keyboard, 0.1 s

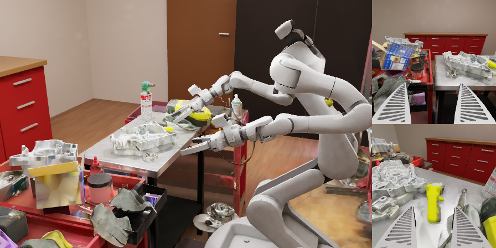R -63 718 2058, -83 55 -12, -14 0 99, 92. L 12 650 1507, -86 37 35, 37 -1 93, 119. Camera 797, 0 34 94, 100 0 0

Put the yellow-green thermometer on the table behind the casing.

R> a5 f10 s1 q1 x40
